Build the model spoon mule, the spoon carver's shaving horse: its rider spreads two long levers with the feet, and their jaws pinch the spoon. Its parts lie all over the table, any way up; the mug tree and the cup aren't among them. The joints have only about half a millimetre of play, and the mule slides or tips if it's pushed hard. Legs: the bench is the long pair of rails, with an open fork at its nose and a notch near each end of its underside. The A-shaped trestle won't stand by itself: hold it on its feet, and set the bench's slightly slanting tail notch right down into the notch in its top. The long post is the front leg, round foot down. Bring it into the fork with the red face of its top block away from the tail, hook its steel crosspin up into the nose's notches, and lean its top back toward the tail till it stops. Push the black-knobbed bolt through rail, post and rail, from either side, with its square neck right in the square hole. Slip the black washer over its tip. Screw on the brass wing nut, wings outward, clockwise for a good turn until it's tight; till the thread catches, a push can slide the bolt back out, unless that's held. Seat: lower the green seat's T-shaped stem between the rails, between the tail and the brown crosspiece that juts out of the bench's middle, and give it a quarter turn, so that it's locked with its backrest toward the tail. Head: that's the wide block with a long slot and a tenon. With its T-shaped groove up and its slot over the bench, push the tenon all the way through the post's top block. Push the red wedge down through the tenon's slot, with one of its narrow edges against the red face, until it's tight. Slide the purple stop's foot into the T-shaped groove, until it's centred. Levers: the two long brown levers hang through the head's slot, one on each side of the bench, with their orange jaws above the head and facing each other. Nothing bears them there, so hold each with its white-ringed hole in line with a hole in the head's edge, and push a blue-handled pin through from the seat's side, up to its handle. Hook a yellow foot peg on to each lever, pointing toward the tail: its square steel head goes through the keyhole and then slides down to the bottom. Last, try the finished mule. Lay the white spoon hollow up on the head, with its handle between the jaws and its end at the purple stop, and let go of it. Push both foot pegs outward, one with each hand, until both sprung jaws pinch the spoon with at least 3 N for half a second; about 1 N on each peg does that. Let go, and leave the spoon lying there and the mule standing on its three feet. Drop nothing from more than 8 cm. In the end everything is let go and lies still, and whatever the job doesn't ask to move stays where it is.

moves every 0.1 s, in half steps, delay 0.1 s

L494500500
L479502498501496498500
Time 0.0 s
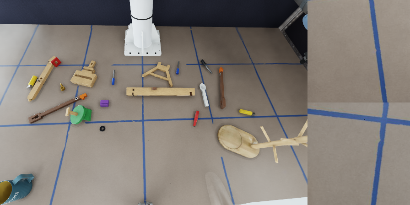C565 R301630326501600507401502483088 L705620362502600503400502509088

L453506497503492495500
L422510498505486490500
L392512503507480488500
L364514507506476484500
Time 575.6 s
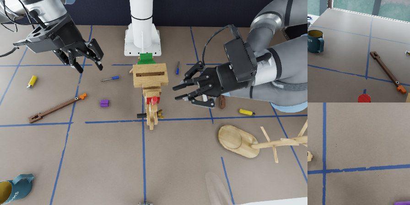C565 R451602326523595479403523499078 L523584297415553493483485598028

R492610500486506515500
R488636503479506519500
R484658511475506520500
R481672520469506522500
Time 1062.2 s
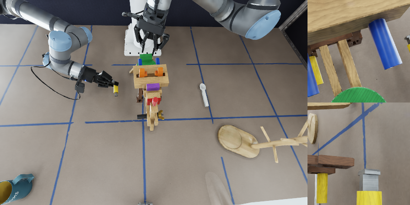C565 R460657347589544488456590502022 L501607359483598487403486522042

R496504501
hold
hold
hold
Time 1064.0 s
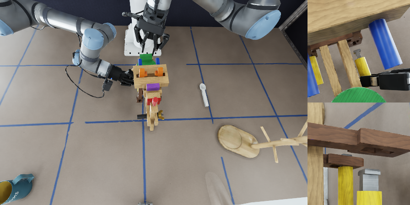C565 R492655349588545488455589502022 L502607359483598487403486522042

R494500500
R494500500
R496500499
hold
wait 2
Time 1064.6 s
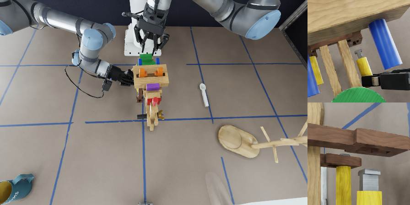C565 R492655349588545488455589502022 L501607359483598487403486522042

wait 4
R503500495
R503502491
R503502489498502501490
R502504487
R502504485
R502504485
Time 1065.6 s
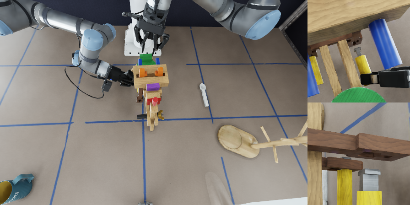C565 R492655348588545487455589502022 L501607359483598487403486522042

R502504485498500499490
R502502487
R502502487
R501502489
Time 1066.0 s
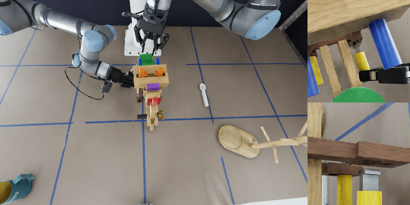C565 R492656346588545486455589501022 L501607359483598487403486522042

R501502489
R502502491
R502502491
R502502491
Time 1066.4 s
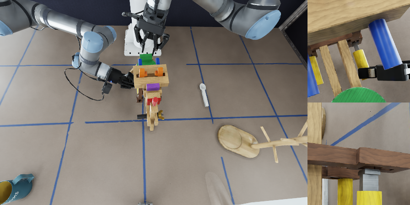C565 R493656345589545486455589501022 L501607359483598487403486522042

R500502492
R500502492
R500502492
R500502492
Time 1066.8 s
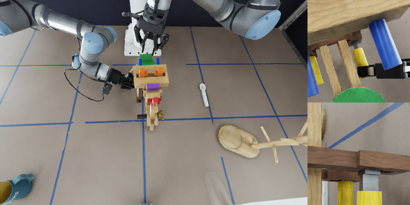C565 R493656344589545486455589501022 L501607359483598487403486522042

R500502492
R502502491
R500502494
R501502496
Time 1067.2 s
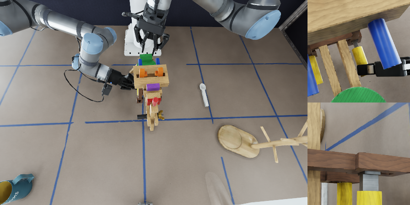C565 R493656343588545486455589501022 L501607359483598487403486522042

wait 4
R501500496
R502500493
R501500489
R502500491
R502500491
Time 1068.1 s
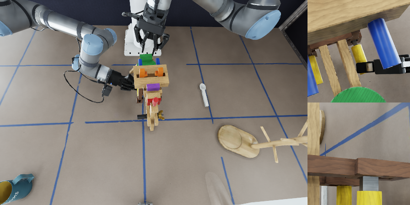C565 R493656342588545486455589501023 L501607359483598487403486522042

R502500491
R502500491498500501490
R502500491
R502500491
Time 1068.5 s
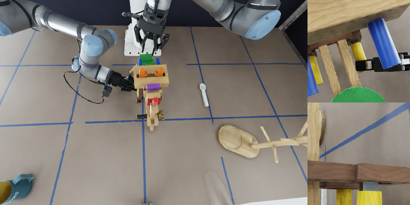C565 R493656341588545486455589501023 L501607359483598487403486522042

R502500491
R502500491
R502502491
R500502494
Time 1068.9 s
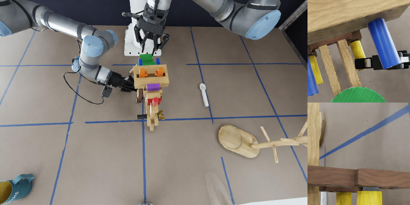C565 R493656340588545486455589500023 L501607359483598487403486522042

R500504494
R500504494
R498506494
R499506496
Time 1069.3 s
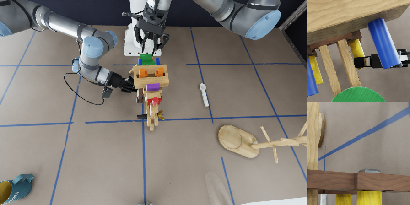C565 R493657339588545486455589500023 L501607359483598487403486522042

R499508496
R498506499
R498506499
R498504499
